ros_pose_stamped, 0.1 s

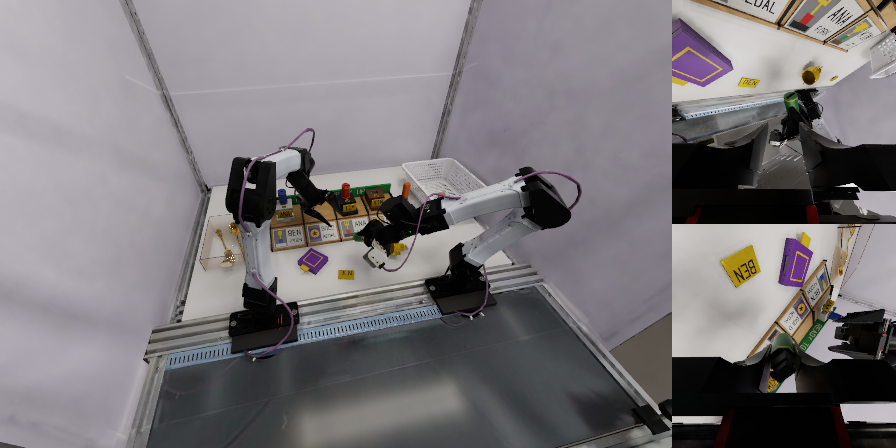R 167 -29 117, 33 67 -67, 28 60 75, 32. L 237 55 162, -21 -53 -82, 49 -79 38, 50. Camera -432 176 756, 72 -14 -68, -19 -98 0
right_pose: {position: {x: 0.1668, y: -0.0290, z: 0.1170}, orientation: {x: 0.200, y: 0.890, z: 0.398, w: 0.093}}
right_gripper: {position: 0.0323}
left_pose: {position: {x: 0.2365, y: 0.0547, z: 0.1619}, orientation: {x: 0.929, y: 0.216, z: -0.173, w: 0.245}}
left_gripper: {position: 0.0498}

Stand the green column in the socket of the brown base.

right_pose: {position: {x: 0.1900, y: -0.0230, z: 0.1484}, orientation: {x: 0.160, y: 0.856, z: 0.462, w: 0.170}}
right_gripper: {position: 0.0000}
left_pose: {position: {x: 0.2350, y: 0.0204, z: 0.1686}, orientation: {x: 0.897, y: 0.239, z: -0.240, w: 0.283}}
left_gripper: {position: 0.0504}
